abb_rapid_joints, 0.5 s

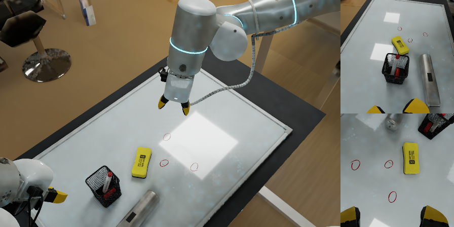R joints -108 50 -4 101 -68 28 10, 759 -34 182, -1 25 -97, 83 54 13, 69. L joints 78 86 -8 87 70 -4 -8, 761 396 239, 5 -53 -85, -100 -9 0, 24. Camera 322 443 1018, 42 -44 -79, -73 -68 0
T_ROB_R: MoveAbsJ [-107.8,50.1,-4.2,101.1,-68.1,28.5,10.4], vmax, fine, tool0;
T_ROB_R: g_MoveTo 69.3;
T_ROB_L: MoveAbsJ [78.2,85.6,-7.9,86.8,69.9,-4.3,-7.9], vmax, fine, tool0;
T_ROB_L: g_MoveTo 24.0;

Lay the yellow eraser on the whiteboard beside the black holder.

Stop;
